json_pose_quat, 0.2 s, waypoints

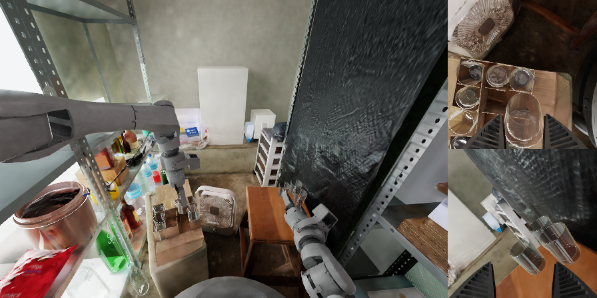R 519 -257 98, 94 -16 -29, -31 -73 -60, 71. L 533 203 78, 0 -3 -100, -88 -47 2, 47. Base. Camera 38 25 621, 86 0 -50, 0 -100 0
{"right": {"position": [0.519, -0.257, 0.098], "rotation": [0.151, -0.731, 0.333, -0.576], "gripper": 0.071}, "left": {"position": [0.533, 0.203, 0.078], "rotation": [0.014, 0.858, -0.514, 0.006], "gripper": 0.047}, "base": [0.000, 0.000, 0.000]}

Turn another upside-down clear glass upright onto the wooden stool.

{"right": {"position": [0.511, -0.242, 0.112], "rotation": [0.266, -0.688, 0.365, -0.568], "gripper": 0.073}, "left": {"position": [0.534, 0.169, 0.105], "rotation": [0.080, 0.883, -0.462, 0.016], "gripper": 0.033}, "base": [0.000, 0.000, -0.001]}
